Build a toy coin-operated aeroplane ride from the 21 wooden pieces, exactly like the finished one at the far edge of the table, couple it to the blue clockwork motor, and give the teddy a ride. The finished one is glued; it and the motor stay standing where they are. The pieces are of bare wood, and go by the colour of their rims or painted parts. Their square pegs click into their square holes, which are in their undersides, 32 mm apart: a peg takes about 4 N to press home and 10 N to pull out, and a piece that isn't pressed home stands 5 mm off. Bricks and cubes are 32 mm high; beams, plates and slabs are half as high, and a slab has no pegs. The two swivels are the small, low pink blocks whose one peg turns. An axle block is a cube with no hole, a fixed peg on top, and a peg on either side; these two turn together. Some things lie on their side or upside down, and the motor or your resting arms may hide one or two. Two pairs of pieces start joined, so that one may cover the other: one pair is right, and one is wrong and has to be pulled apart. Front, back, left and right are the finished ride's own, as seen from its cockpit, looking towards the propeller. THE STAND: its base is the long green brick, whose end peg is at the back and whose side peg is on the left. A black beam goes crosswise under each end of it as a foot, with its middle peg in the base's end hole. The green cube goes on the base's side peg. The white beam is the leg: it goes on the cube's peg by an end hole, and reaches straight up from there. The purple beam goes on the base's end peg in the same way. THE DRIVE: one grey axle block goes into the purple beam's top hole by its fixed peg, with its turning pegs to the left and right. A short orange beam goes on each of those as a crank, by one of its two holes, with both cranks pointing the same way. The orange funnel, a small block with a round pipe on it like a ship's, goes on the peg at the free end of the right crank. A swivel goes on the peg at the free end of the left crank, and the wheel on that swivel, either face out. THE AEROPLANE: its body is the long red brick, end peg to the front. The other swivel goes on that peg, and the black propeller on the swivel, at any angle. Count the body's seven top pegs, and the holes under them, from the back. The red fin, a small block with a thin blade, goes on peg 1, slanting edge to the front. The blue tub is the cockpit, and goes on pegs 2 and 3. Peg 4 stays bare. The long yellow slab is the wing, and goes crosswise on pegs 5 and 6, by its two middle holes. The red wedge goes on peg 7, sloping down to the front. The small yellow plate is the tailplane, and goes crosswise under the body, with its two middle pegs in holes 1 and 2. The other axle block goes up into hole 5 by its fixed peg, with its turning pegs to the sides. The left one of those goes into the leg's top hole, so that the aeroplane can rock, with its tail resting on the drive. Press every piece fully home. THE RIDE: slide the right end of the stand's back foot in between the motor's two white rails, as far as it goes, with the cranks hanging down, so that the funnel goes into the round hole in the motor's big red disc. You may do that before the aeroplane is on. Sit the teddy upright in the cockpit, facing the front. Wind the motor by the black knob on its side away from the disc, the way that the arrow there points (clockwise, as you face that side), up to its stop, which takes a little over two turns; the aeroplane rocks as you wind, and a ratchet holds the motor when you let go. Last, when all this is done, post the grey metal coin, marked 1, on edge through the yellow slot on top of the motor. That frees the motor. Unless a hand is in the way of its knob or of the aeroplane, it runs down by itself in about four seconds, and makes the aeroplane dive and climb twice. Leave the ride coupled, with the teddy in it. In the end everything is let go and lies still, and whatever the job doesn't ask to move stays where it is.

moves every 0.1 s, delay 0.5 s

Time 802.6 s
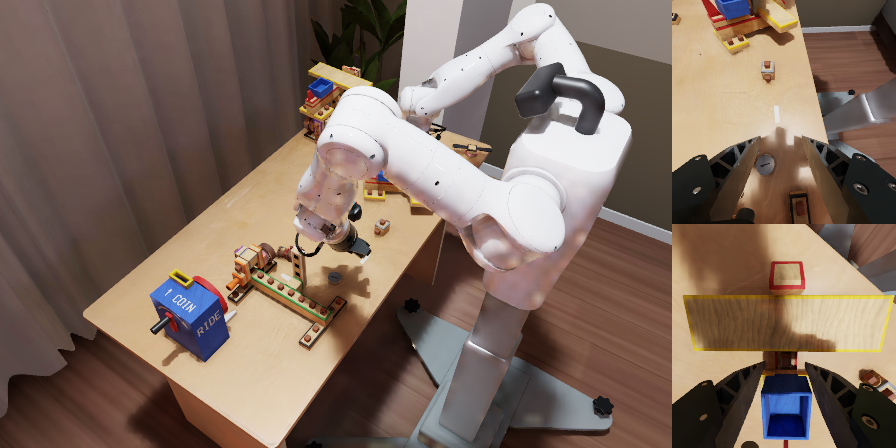C545 R547741545490599500499500400049e617629545 L508730463531587538577500437049e505603408

R499502500
R500501499500500500460
R500501500500500500460
R500500500500500500464
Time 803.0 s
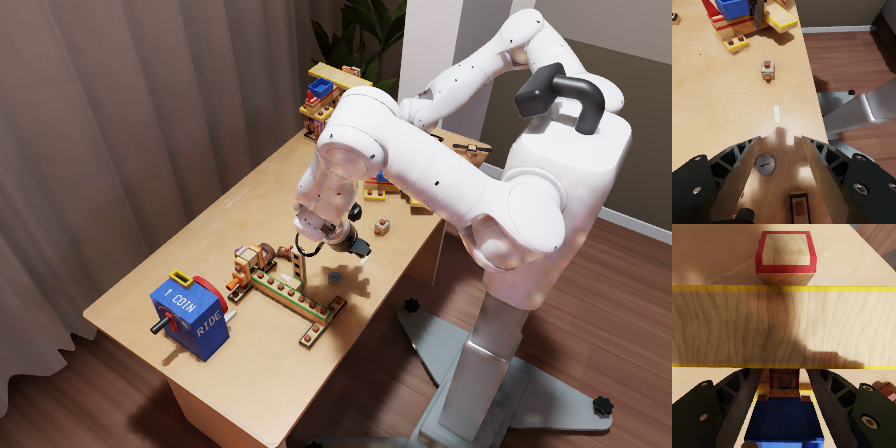C545 R547749544490599500499499400049e612632545 L508730463531587538577500437049e505603408

R500500500500500500470
R500500500500500500470
R500500500500500500470
hold
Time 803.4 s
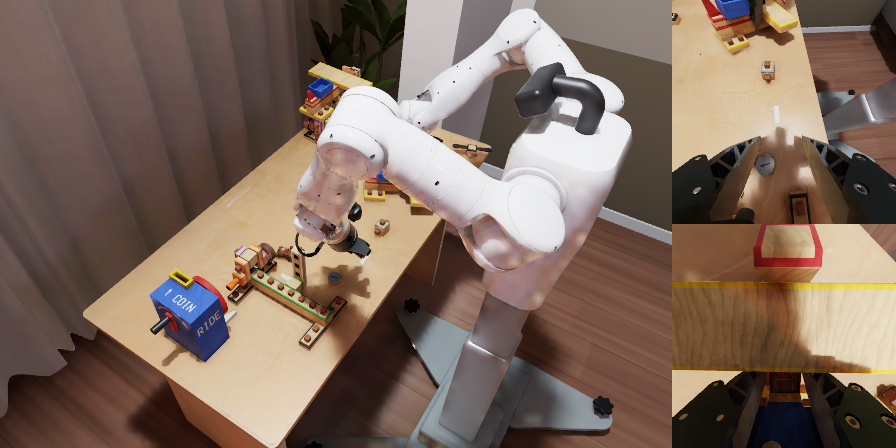C545 R546750545490599500499500400034e611631544 L508730463531587538577500437049e505603408

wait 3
R499490500
R498479499
R481476489500507500490
R465480479500514499490
R453486469499515499490e455494488
R451491468500516498490e449496484
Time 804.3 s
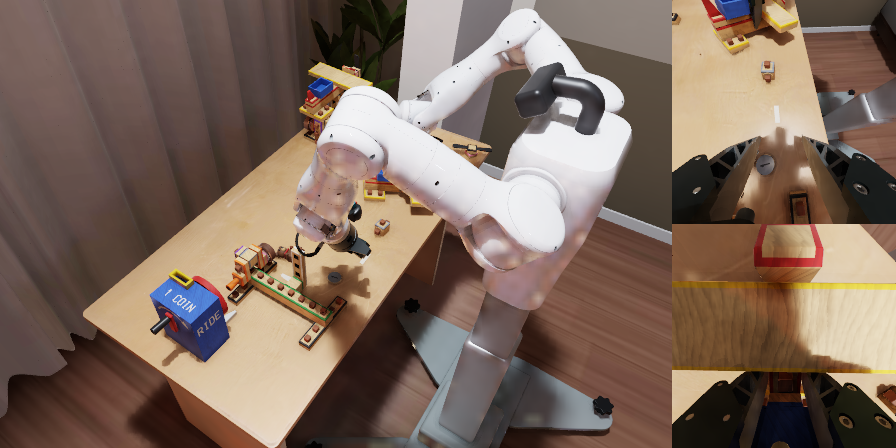C545 R547750544490600500499500400031e610631544 L508730463531587538577500437049e505603408

R450493470501516498490
R449494468500516498490
R450494467500517498490
R450494467500517498490
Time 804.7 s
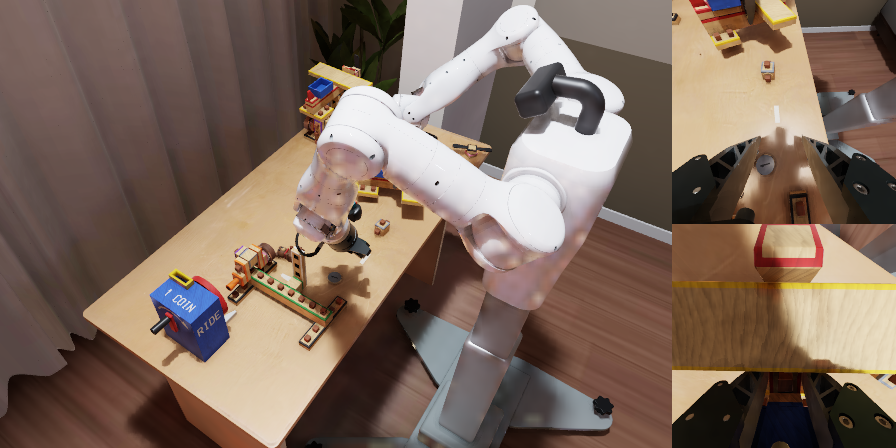C545 R539743538493600499484498401031e605629543 L508730463531587538577500437049e505603408

R456495470500514498490
R461496475500512499490
R470497480500510500490
R476497484500507500490
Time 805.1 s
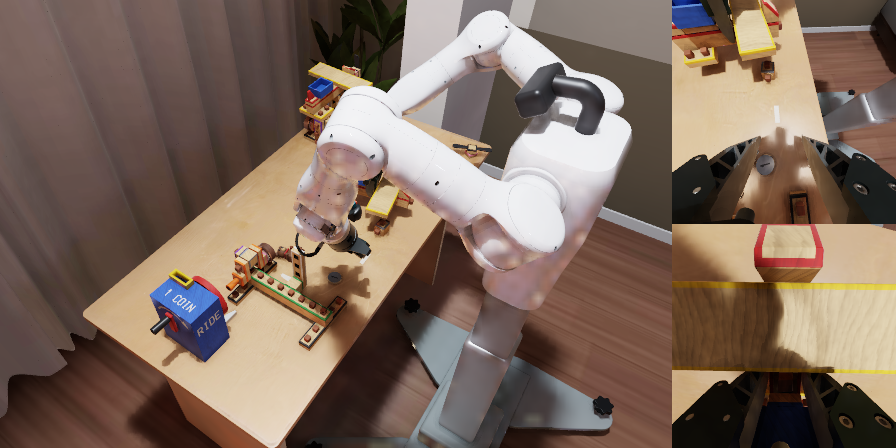C545 R521741526497600500459499409031e586630535 L508730463531587538577500437049e505603408

R487498492500503500490
R494498497
R498498500
R498498500
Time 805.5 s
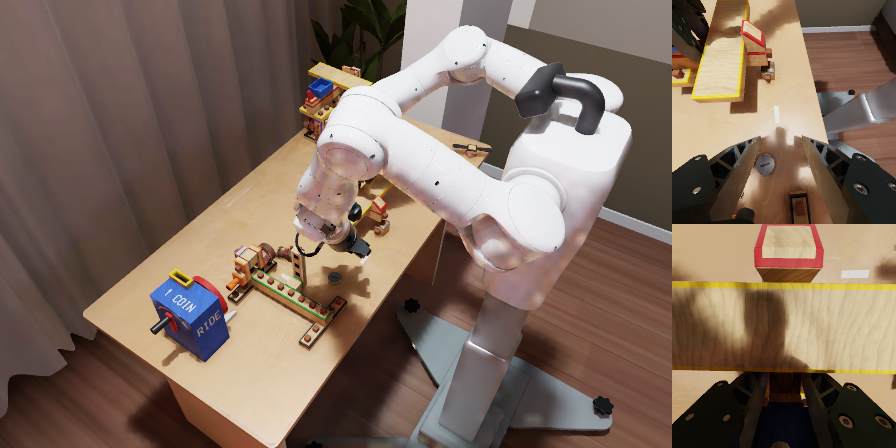C545 R505739516500600500440500420031e572633525 L508730463531587538577500437049e505603408

R498498500
R499498500
hold
hold
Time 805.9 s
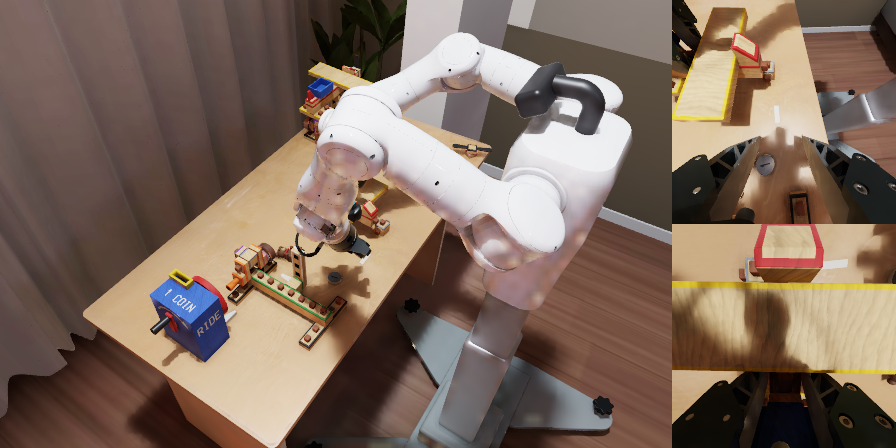C545 R501739513500600500437500422031e569634522 L508730463531587538577500437049e505603408

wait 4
R515500496
R530501492500501501490
R539502491
R540502492501500500490
R540502491
R540502490500500501490
R525504495e516501512
R510505499e507506506
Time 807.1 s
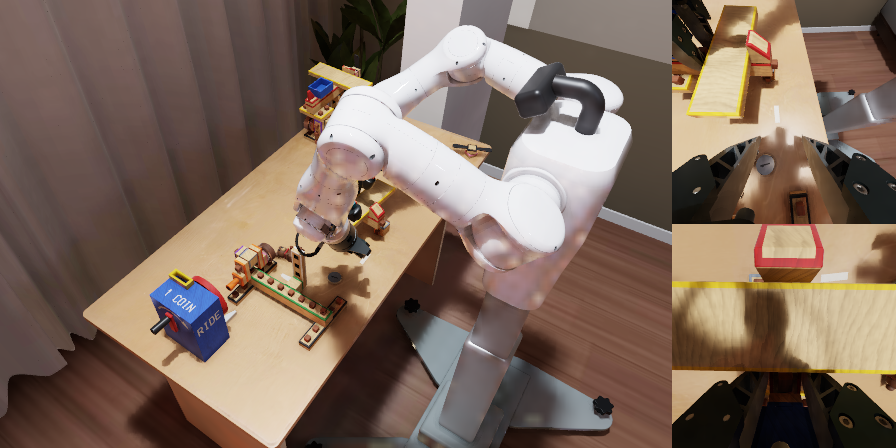C545 R508739510499600500436500423031e573632525 L508730463531587538577500437049e505603408

R501504500
R500502499
hold
hold
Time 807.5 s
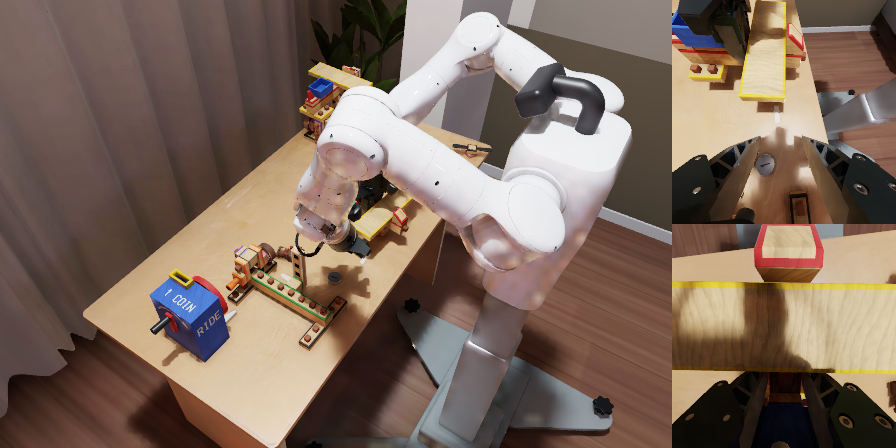C545 R521739507498600502436500423031e580628531 L508730463531587538577500437049e505603408

hold
hold
R501502501
R501503501
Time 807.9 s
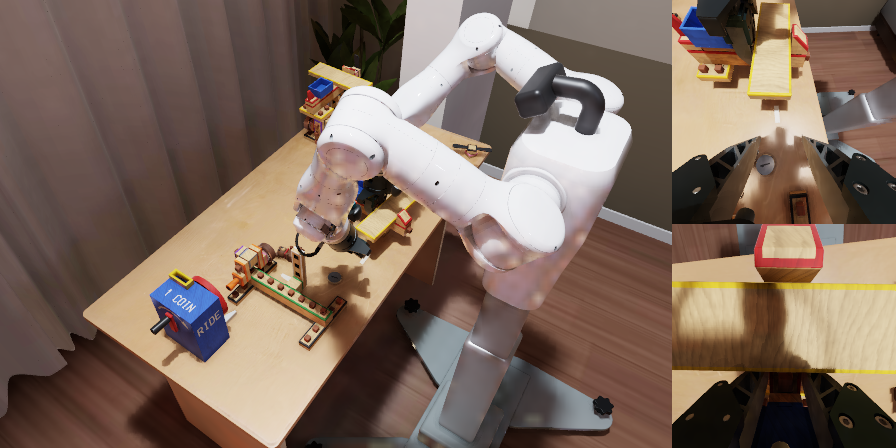C545 R524741507498600501436500423031e582629533 L508730463531587538577500437049e505603408

R501503501
R501503500
R500503500
R500503500
R500503501
R501504500
R500504500
R500504500
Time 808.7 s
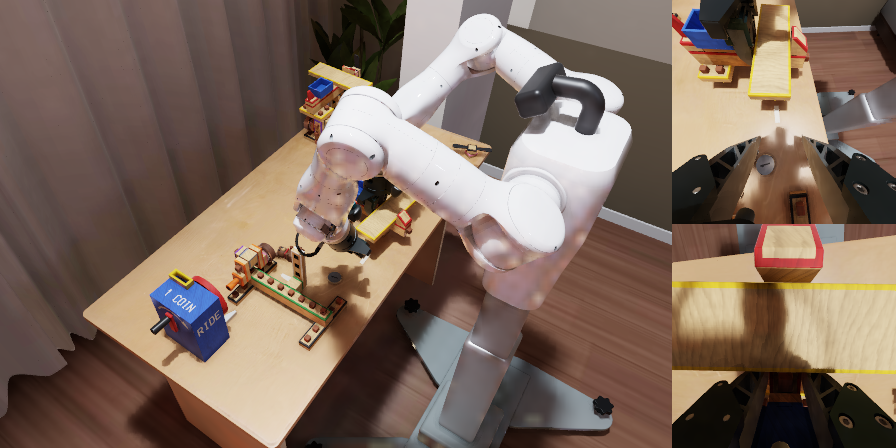C545 R524741507498600501436500423031e582630533 L508730463531587538577500437049e505603408

R500503500
R501502500
hold
hold
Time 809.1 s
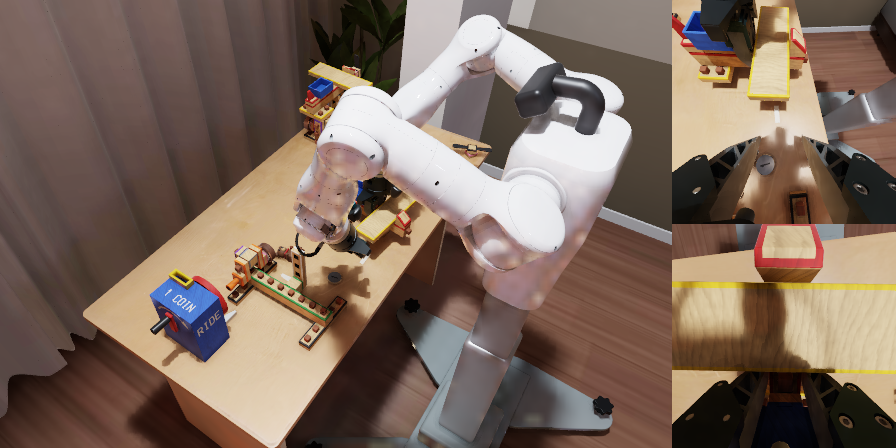C545 R523742507498600501436499423031e582630533 L508730463531587538577500437049e505603408

R500502500
R500503500
R500504500
R501505500
R502506500
R502506499
R502504499
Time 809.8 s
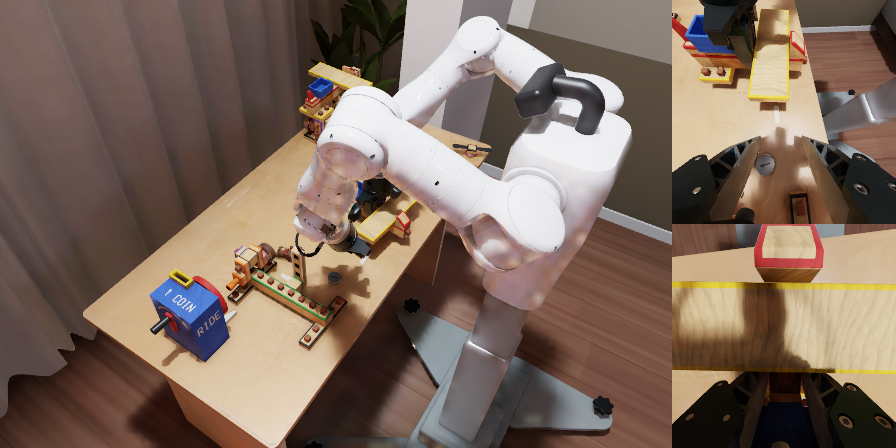C545 R523743507498600501436499423031e582631533 L508730463531587538577500437049e505603408

R502503499
R502502499
R502502499
R502502499
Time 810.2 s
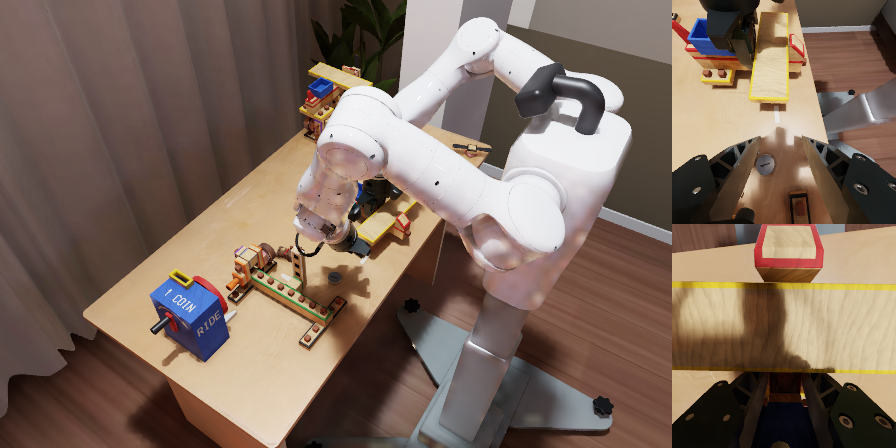C545 R523744507497600501436499423031e581631533 L508730463531587538577500437049e505603408

R502502500
R501502500
R501502499
R502502499
R502501499
R502501499
R502501499
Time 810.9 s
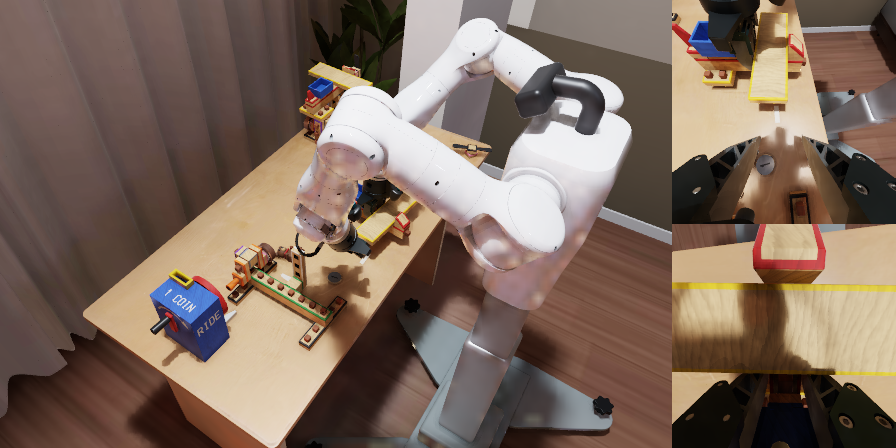C545 R523745507497600501436499423031e581632532 L508730463531587538577500437049e505603408

R502501499
R501501500
R500501500501500501490
R501502499
R502502499
R502502499
R501502499
R501501499
